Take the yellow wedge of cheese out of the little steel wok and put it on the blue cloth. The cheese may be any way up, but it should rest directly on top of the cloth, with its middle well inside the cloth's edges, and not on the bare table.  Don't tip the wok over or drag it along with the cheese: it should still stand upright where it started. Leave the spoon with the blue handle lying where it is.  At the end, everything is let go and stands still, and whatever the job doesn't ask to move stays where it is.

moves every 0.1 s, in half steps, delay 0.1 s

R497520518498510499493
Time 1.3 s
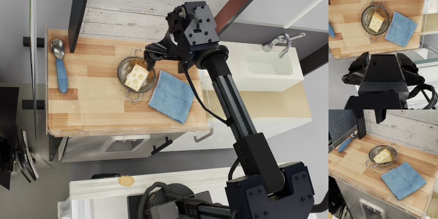C562 R547630322510599499401510495056

R496540536497522498493
R496554544496528499500
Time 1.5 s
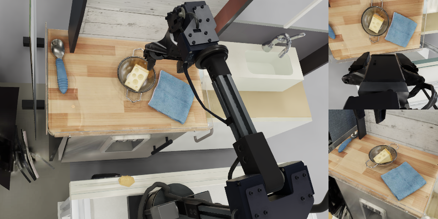C562 R547631323510599499400510500052

R495564545494528498500
R500552537495524497500
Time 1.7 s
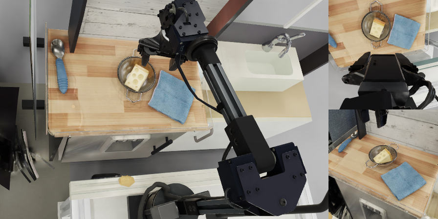C562 R545637328510599497401510509050

R500552534496524499500
R499560536496528499500
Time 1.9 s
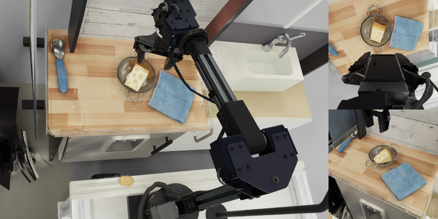C562 R545642331510599494402511517050

R502556531494524498500
R504550522496520499500
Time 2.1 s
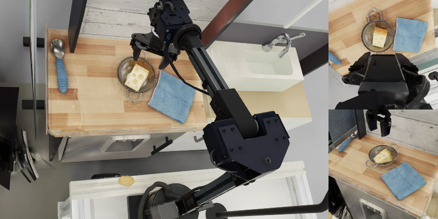C562 R544647334509599491404511526050

R506542516498518499500
R507536515497516498500
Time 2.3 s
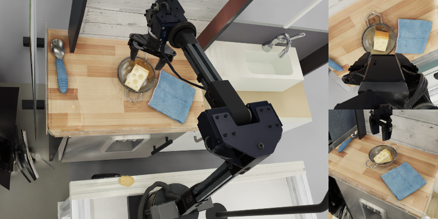C562 R544652336508599490406511532050

R505530511497512498500
R505526511498510499500
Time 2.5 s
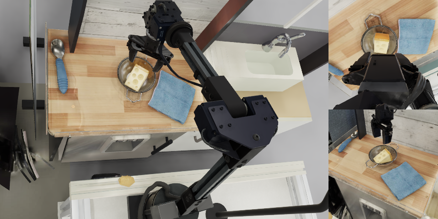C562 R544654336508599488407512535050

R506520509500508500500
R505518506501508498500
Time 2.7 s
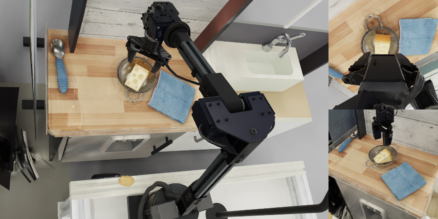C562 R544657337508599487408512538050

R506516505501508498500
R506518502498508499500
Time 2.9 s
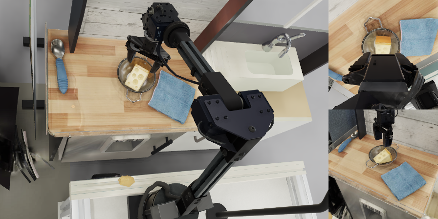C562 R544658337508599488409512540050

R508520503498508499500
R506516505
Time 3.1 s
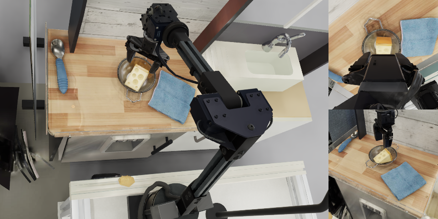C562 R544659338508599488410512542050

R506508505
R505504503
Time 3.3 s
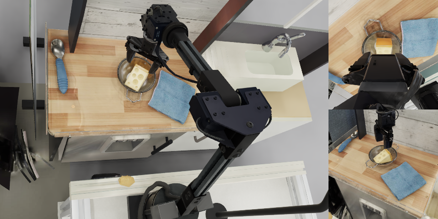C562 R544660338507599488410512543050

R505504503
R505504503
R505504503
R505502503
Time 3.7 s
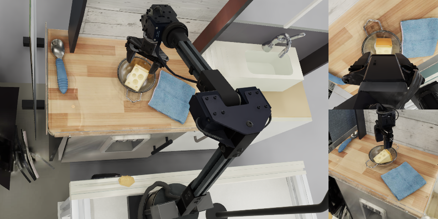C562 R544660338507599487411512543050

R504502501
hold
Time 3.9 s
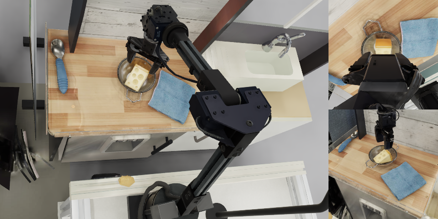C562 R545661338507599487411512544050

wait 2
R501518496
R501534491500502500500
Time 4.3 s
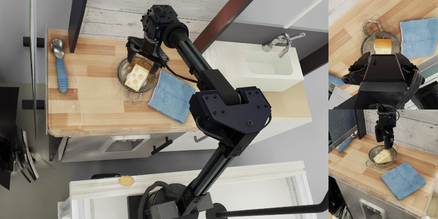C562 R545661339507599488411512544050

R503528490
R501524491
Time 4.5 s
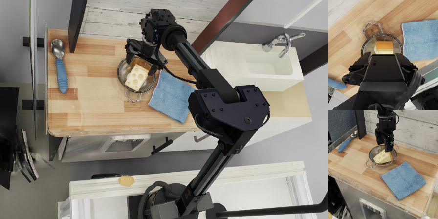C562 R545664338507599489411511545050

R502524494497502500500
R503526492
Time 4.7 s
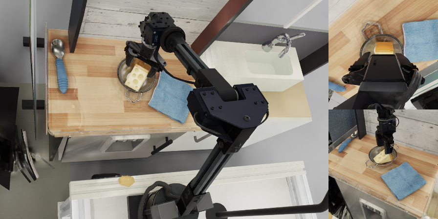C562 R545666338507599489411511545050

R500520493
R500516493
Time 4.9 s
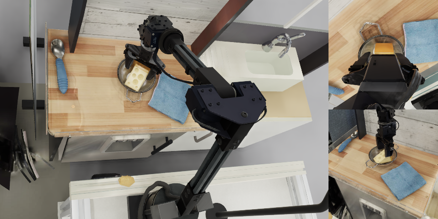C562 R545668338507599488411512545050

R502516494
R502518494497502500500
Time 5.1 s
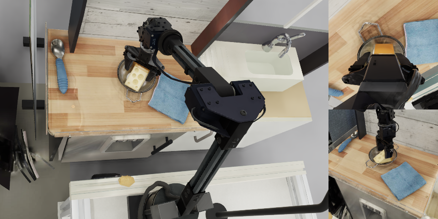C562 R545670338507599488412512545050

R500518493
R499512494
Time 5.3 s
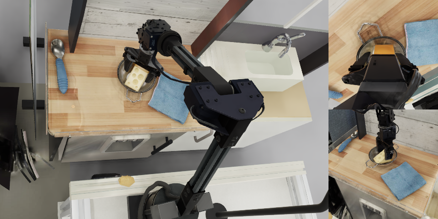C562 R545671337507599488412512545050

R501506496500502500473
R500502497500502500473
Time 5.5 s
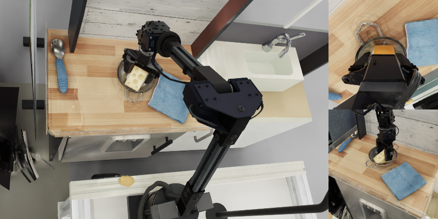C562 R545672337507599487412512546044

R501500496497500500486
R501500496497500500488
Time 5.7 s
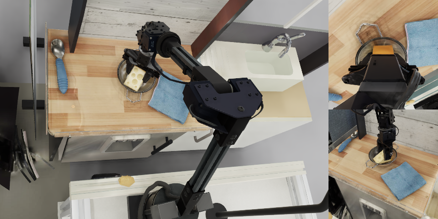C562 R545673337507599488412512546036

R501500496497500500488
R500500497500500500488
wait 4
R494482508
R490464517
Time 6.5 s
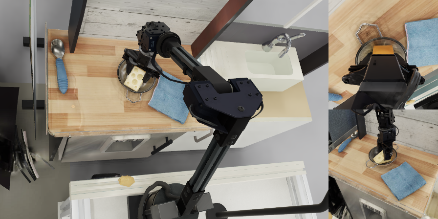C562 R545673337507599487412512546036

R491434516
R492410514
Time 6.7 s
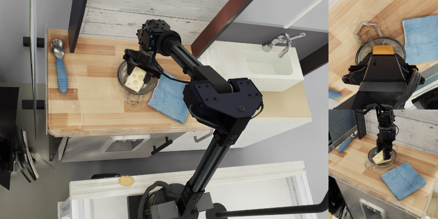C562 R546670336508598482413515546036

R495436511
R496470512508500503490
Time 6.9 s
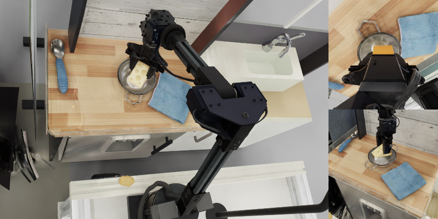C562 R545664337508598482413516546036

R497492505
R497492505
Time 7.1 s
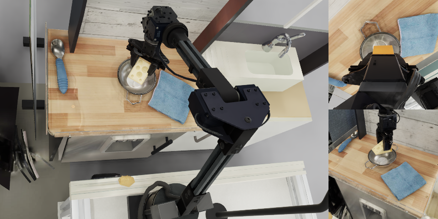C562 R545662337507598483413515547036

R495492506
R497492505
R498492503
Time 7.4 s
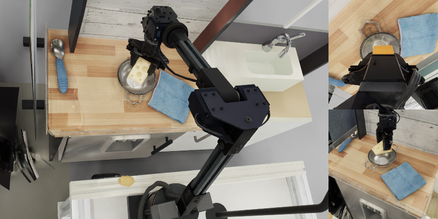C562 R545662337507598483413514547036

R498494503
R499496502
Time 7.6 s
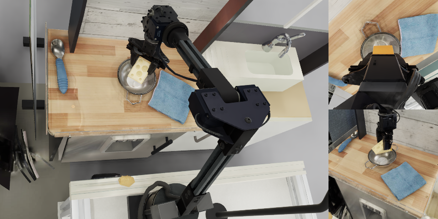C562 R545661337507598484413514547036

hold
hold
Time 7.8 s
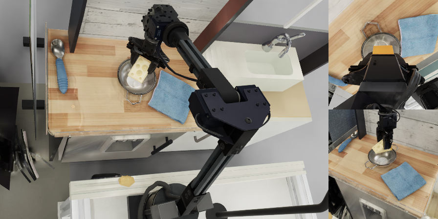C562 R545661338507598484413514547036

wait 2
R526490491504498501490
R553478481507500500490
R542482486506502499490
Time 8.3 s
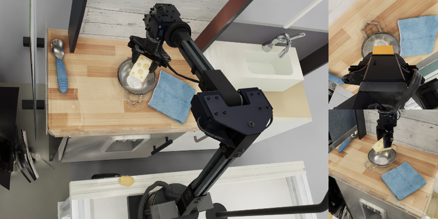C562 R545660338506599486412512546036

R548498485506502502490
R561510477508498503490
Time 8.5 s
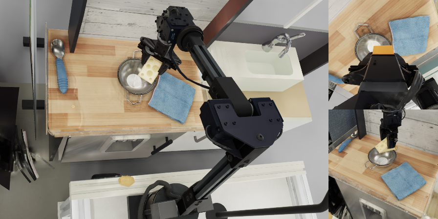C562 R551657336505599489413510547036

R573510471509502501490
R569524476509504501490
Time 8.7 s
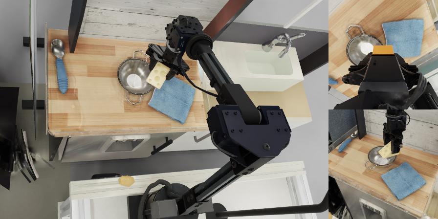C562 R557658334504600492412508546036

R560538479507502500490
R551540477504502501490
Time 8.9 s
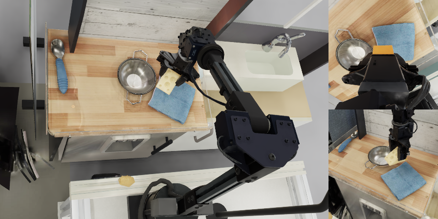C562 R563660332504600496412505547036

R536528481
R524528487503502502490
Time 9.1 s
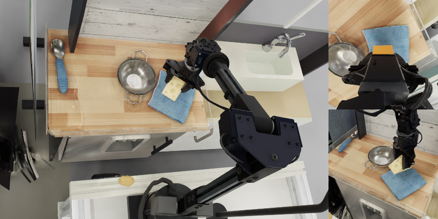C562 R567664330504600497412505547036

R516532492
R514530490502502501490
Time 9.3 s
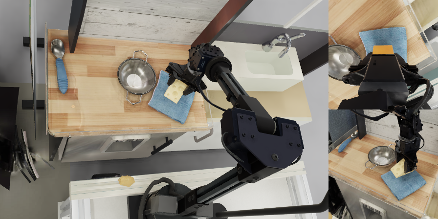C562 R569665330503600500412503548036

R510528493
R509524491
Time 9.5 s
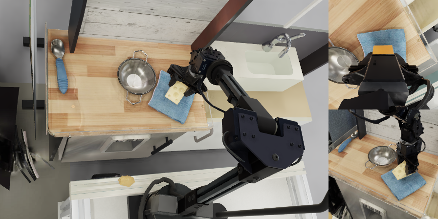C562 R570666330503600503412501548036

R507522490
R506522492499500502490
